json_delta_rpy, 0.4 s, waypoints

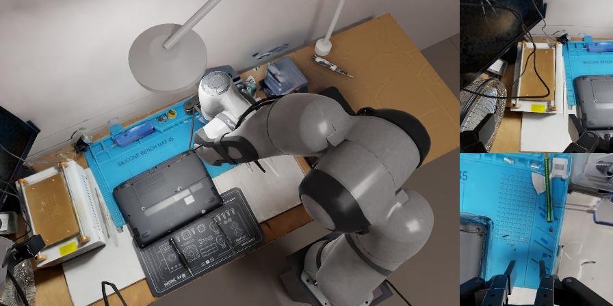R 480 -184 83, 1 -1 -100, 18 -98 1, 30. L 344 357 369, 45 -2 -89, -1 -100 2, 88. Camera 63 -7 1201, 30 -15 -94, -45 -89 0

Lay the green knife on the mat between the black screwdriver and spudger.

{"right": {"position": {"x": 55.8, "y": -17.2, "z": -4.4}, "rotation": {"roll": 0.7, "pitch": -0.1, "yaw": 2.5}}}
